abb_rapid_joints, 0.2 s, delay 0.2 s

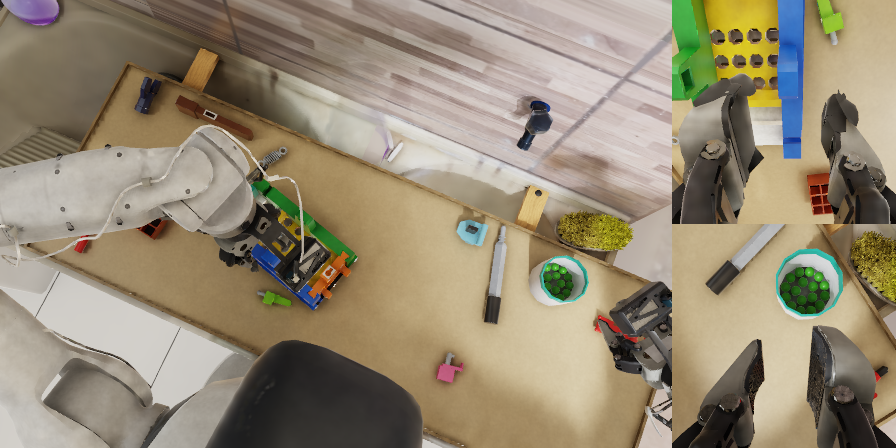R joints -97 1 129 -106 23 -36 78, 386 -329 208, 36 55 -75, 84 -54 2, 27. L joints 115 35 -143 -121 -23 -52 -65, 282 158 174, -8 -25 -97, -96 29 1, 38. Camera 189 1 1060, 19 8 -98, 40 -91 0
T_ROB_R: MoveAbsJ [-96.6,1.2,129.1,-106.3,23.2,-35.6,77.9], vmax, fine, tool0;
T_ROB_R: g_MoveTo 26.6;
T_ROB_L: MoveAbsJ [115.3,35.1,-142.8,-121.4,-23.4,-52.3,-64.8], vmax, fine, tool0;
T_ROB_L: g_MoveTo 37.7;

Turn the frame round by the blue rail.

T_ROB_R: g_MoveTo 27.1;
T_ROB_L: MoveAbsJ [115.4,34.9,-142.7,-121.4,-23.2,-52.2,-65.1], vmax, fine, tool0;
T_ROB_L: g_MoveTo 39.1;
